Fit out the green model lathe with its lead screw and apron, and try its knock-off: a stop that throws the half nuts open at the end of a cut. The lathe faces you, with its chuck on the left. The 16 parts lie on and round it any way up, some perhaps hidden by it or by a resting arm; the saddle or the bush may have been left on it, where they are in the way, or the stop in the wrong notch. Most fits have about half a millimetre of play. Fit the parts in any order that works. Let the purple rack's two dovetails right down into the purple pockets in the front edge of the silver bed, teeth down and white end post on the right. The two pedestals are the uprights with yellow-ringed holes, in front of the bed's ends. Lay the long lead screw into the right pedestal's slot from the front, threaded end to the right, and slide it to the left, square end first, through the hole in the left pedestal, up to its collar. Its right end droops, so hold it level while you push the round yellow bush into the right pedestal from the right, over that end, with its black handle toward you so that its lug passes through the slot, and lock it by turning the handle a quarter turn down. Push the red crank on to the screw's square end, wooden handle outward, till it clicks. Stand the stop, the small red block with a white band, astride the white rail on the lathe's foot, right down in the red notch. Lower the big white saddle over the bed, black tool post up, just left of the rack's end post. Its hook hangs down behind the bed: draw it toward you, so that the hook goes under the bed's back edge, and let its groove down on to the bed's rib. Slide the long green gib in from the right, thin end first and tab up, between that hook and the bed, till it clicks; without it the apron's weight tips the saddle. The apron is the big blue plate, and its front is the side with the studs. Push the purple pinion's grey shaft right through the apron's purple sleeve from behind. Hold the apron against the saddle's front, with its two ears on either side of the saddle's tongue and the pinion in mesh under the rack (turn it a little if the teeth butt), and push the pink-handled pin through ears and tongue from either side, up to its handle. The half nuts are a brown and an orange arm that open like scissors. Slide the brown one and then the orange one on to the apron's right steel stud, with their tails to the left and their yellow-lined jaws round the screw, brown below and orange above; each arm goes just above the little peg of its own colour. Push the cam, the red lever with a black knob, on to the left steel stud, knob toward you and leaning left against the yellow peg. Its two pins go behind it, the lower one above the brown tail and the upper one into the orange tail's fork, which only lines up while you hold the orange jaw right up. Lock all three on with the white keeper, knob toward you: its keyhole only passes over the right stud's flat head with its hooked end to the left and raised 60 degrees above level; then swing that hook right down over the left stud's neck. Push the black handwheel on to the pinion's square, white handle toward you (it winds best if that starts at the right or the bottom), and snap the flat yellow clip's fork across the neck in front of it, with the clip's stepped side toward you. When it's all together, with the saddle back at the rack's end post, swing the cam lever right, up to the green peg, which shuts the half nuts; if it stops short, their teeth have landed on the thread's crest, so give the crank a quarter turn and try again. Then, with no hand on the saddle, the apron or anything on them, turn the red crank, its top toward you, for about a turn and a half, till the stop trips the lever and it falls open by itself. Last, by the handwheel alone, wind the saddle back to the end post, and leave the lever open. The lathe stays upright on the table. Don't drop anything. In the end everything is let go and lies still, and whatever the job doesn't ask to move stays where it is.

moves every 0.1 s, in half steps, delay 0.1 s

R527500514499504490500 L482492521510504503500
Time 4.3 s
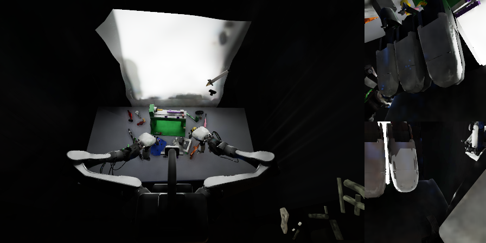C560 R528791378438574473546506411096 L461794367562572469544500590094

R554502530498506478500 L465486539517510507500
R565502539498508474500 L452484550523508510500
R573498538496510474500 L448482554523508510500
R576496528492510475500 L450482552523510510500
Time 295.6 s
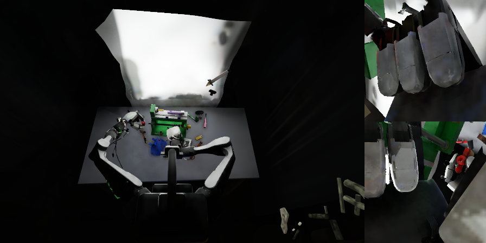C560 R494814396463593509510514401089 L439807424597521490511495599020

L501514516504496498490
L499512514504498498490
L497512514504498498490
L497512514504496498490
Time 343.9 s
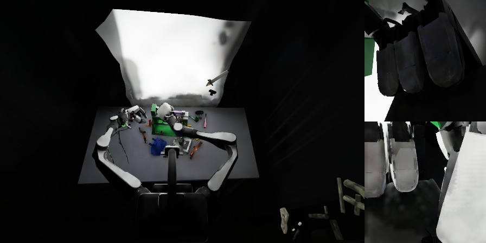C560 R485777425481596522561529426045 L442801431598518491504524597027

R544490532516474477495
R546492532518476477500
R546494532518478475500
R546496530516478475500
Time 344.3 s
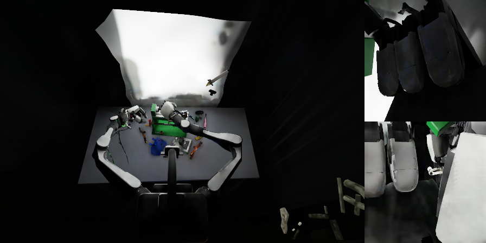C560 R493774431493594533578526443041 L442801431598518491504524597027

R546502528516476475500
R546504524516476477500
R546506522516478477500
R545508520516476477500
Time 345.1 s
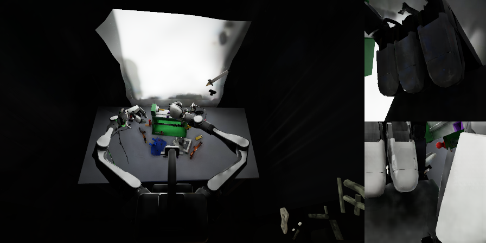C560 R506775438506585553596510473041 L442801431598518491504524597027

R522506504509486489500
R520504504507490492500
R520504504507490492500
R518504501509488491500
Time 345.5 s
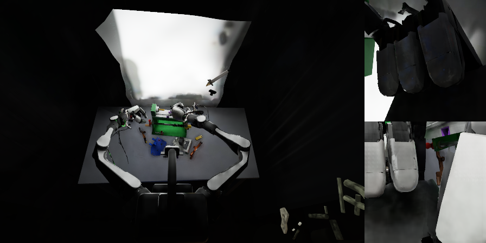C560 R508776438507581558598504483041 L442801431598518491504524597027

R520504502511488491500
R520504502511488493500
R516504501504494496500
R510502501
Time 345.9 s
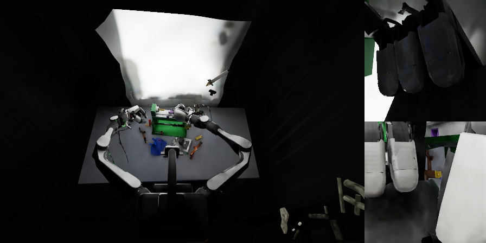C560 R511777439506576564600500491041 L442801431598518491504524597027

hold
hold
hold
R498518500
R498532500
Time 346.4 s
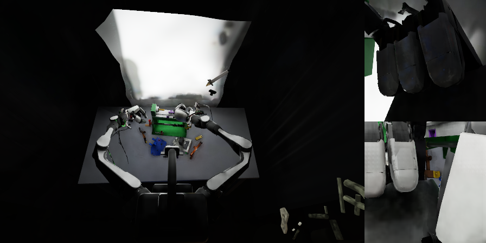C560 R512777439506576565600501490041 L442801431598518491504524597027

R500540500498498498500
R496534500
R498526500
R498520500
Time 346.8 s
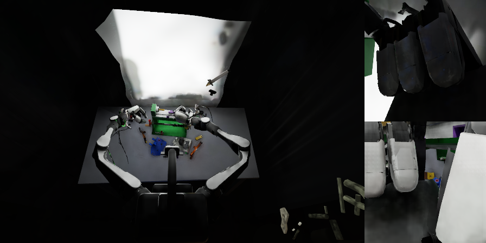C560 R512783439506576564600500491041 L442801431598518491504524597027

R498518500
R498516500
R500518500
R500518500
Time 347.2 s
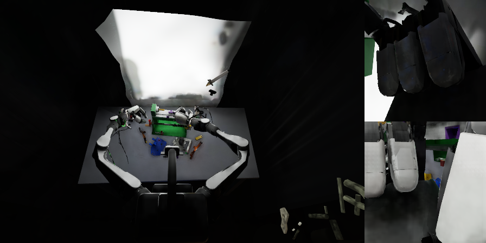C560 R512786439506576564600500491041 L442801431598518491504524597027

R500512500
R498506500
hold
hold
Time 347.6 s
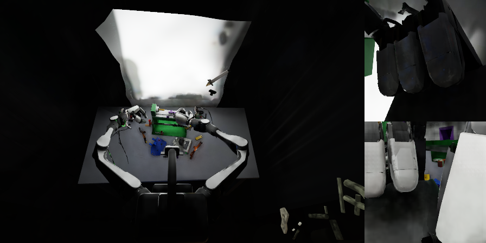C560 R512788439506577564600499491041 L442801431598518491504524597027

hold
R500500500502500500461
R500500500500500500461
R500502500500500500478
R500500500500500500482
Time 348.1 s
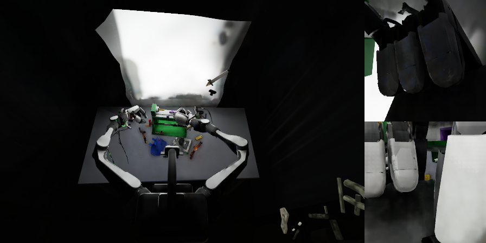C560 R512788439506576564600500491022 L442801431598518491504524597027

R500502500500500500482
R500500500500500500482
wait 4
R500478500 L488466525511496511500
R502454500 L476434550522492524500
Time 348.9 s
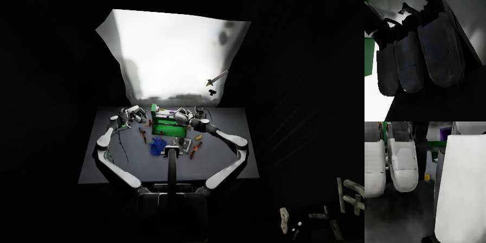C560 R512788439506577564600499491022 L442801431597523490504522597027

R493450489504500502490 L475414560529486520510
R483454481510500505490 L474420554527486518510
R478472474506500504490 L477442538519488516509
R473500458502500500490 L485448537517488515516
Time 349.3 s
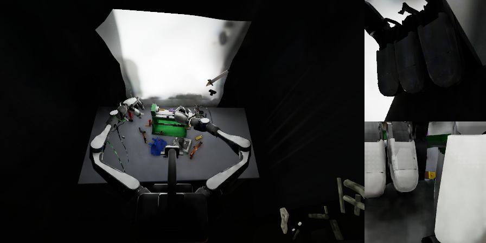C560 R510780436505575566600501491022 L437787441593537503495505600032

R470518444 L491448537517488515514
R469532433498500496490 L493446538519490516511
R481524456 L501444540519488520519
R491508481 L507440545518484523517
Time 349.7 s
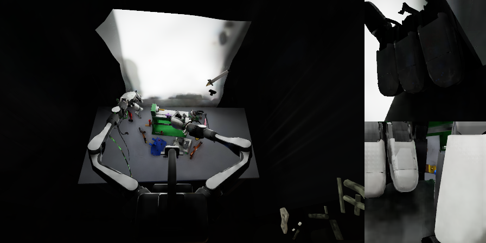C560 R504784426506574567600499492022 L435778449586549515488491599044

L512456531509488515513
R502496502 L530464522501492514521
R502496502 L540468523500492528519
R502496502 L557472514496496532525
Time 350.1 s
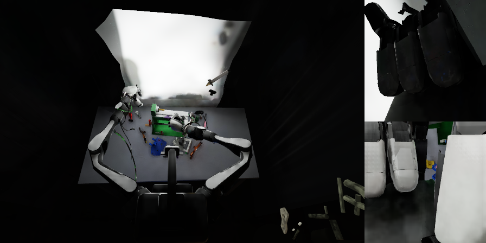C560 R504785426506575566600499491022 L436771454574563524482484597060

L572484500487502533520
L571496488482508529522
L564502481480510529517
L558506476480512527515
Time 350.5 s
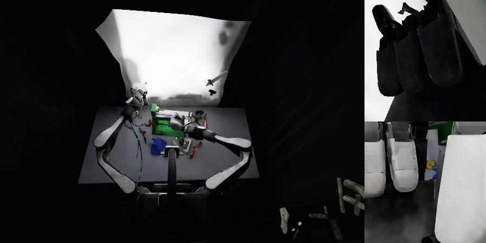C560 R504784426506574567600499491022 L448770452557581512491491599081

L556506472478514526511
L551506470478518526508
L549504470480520527506
L545502469480520525505
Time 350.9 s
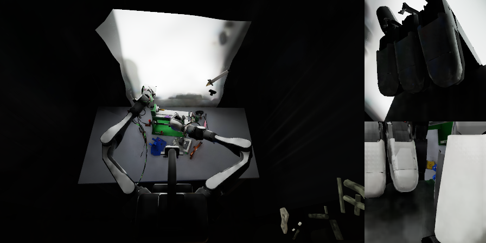C560 R504784426506574567600499491022 L457771446539592493504505600087

L541502469480520523500
L537500469482522523500
L532498470482524523500
L530496472482524523500
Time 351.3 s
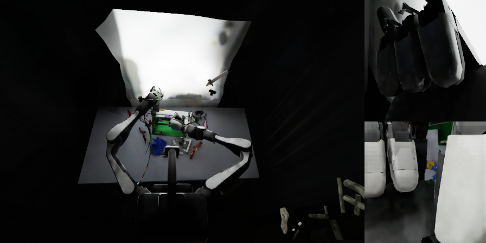C560 R504784426506574567600499491022 L464772440520595476519520596088

L526494476484522521500
L517496483489514513500
L513496487491514511500
L507494489491516513500
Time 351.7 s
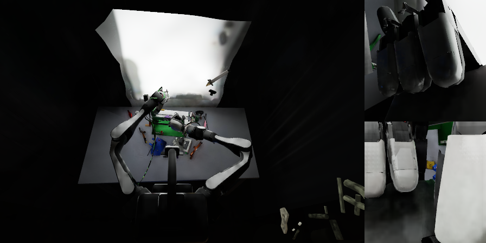C560 R504784426506574567600499491022 L468771436504594466529531590088

L507494489491514513500
L507494490493508508500
L507494490493512510500
L503490490493516513500
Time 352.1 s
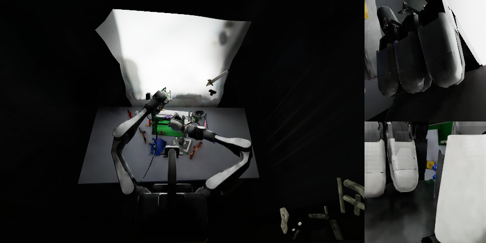C560 R504784426506574567600499491022 L468770434492592462535538585088

L505490490491516513500
L506494494493510508500
L502498498
hold
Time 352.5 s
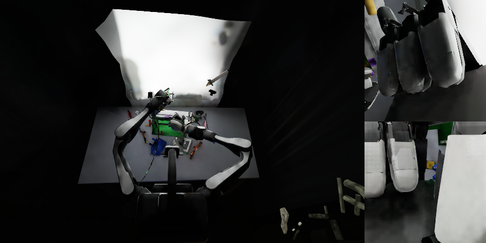C560 R504784426506574567600499491022 L470769433484590460540544581088

hold
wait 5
R498504502510498501490
R498508504518496501490
R496520500516496503490
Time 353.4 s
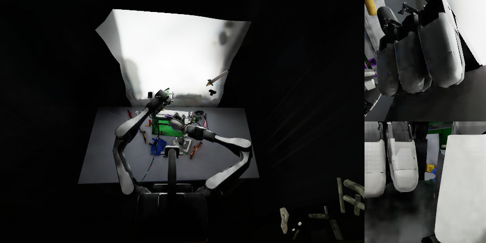C560 R505783427506569572600500492022 L469769433484590459539544581088

R494522500516496503490
R494520500510496503490
R496520500
R498518500
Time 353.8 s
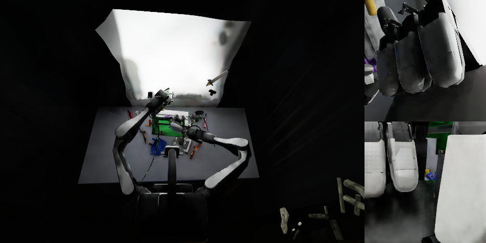C560 R504787427504563577600502494022 L469768433484590459539544581088

R498514500
R498510498
R498504500
hold
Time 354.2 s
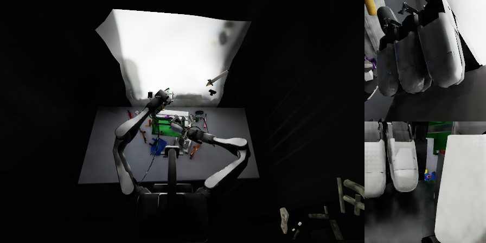C560 R504788427504563577600502494022 L469768433484590459539544581088

hold
R500504502506500496490
R500508504512498495490
R502510504508498497490
R506510504506498498490
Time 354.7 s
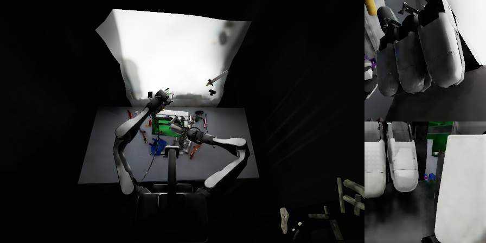C560 R503789427503559581600500496022 L469768433484590459539544581088

R504504504502500498490
R505502508498502500490
R502502504494504500490
R500500502494506500490
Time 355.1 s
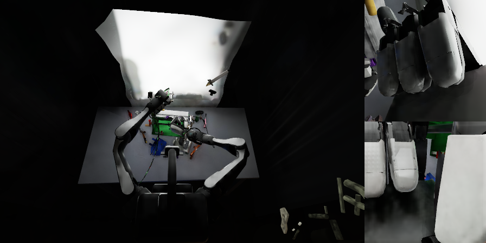C560 R503790427502559581600501496022 L469768433484590459539544581088

R500500500494506498490
R500502498
R502502500502498498490
R504504500508494499490
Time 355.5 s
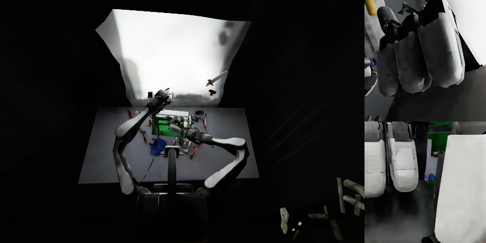C560 R503790427505560580600500494022 L469768433484590459539544581088

R506504500508494499490
R506504500506496498490
R508502503502500500490
R508504503496504500490
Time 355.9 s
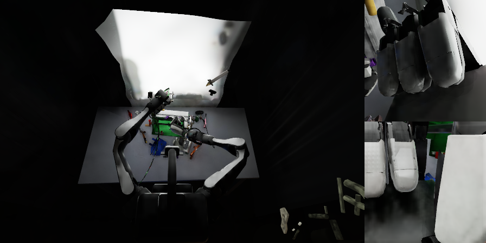C560 R503790427502557582600500498022 L469768433484590459539544581088

R506502502492506499490
R506502502492506499490
R504504502494506500490
R502504502496504500490
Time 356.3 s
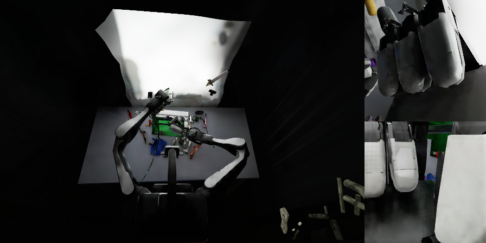C560 R503790427504560580600501495022 L469768433484590459539544581088

R502506500498500498490
R502504502502498498490
R504508502
R506512504
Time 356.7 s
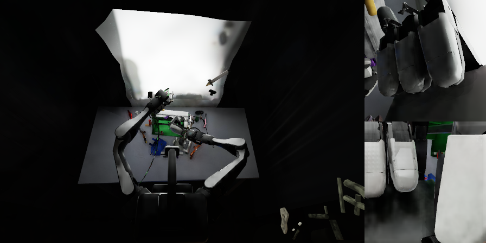C560 R503790427503559581600501496022 L469768433484590459539544581088

R506510504
R506508504
R506508504
R506508504
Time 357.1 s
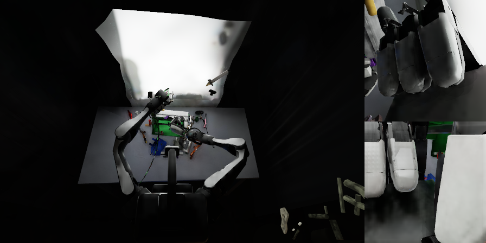C560 R503790427502558582600502496022 L469768433484590459539544581088

R506508504
R506508504
R506508504
R506508504
R508508505
R508508503
R506508502
R506508504
R506506502
R504498502496500498490
R500490500494500500490
R502490500490500499490
R500492500488500501490
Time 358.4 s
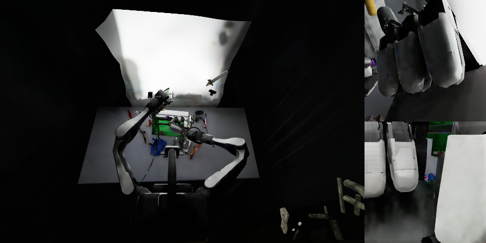C560 R503790428502562578600501496022 L469768433484590459539544581088

R504490502488500501490
R504492502488500499490
R506492504488502499490
R504492504488502499490
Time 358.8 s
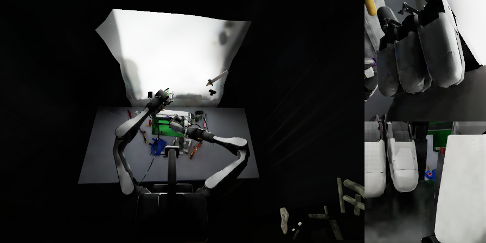C560 R504790428503571571600501494022 L469768433484590459539544581088

R500492502
R498492500
R500494498
R500494498
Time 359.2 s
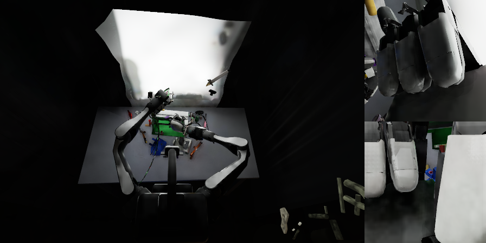C560 R504790428504573568600500494022 L469768433484590459539544581088

R498494498
R498494498
R498496498
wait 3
R494502498502498502490
R492504495506498502490
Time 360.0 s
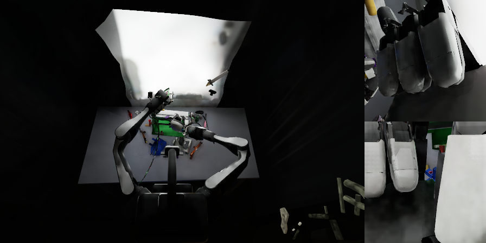C560 R504790428505572569600499494022 L469768433484590459539544581088

R496506498
R498506500
R496504500496502500490
R492502497494502502490
